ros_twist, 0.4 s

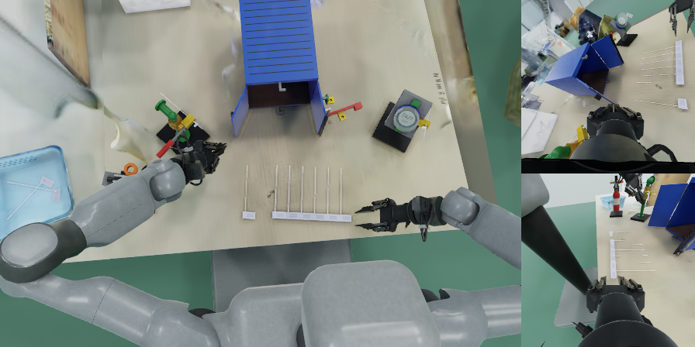R 250 -205 43, 3 71 -70, 99 -11 -7, 37. L 477 161 131, 47 -49 -73, -88 -17 -45, 6. Camera 109 85 1492, 20 -1 -98, -8 -100 0

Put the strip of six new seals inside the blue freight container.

right_twist: {linear: {x: 0.000, y: -0.006, z: 0.001}, angular: {x: 0.01, y: 0.00, z: -0.02}}
right_gripper: {position: 0.038}
left_twist: {linear: {x: 0.052, y: 0.010, z: 0.020}, angular: {x: -0.05, y: -0.14, z: 0.08}}
left_gripper: {position: 0.000}
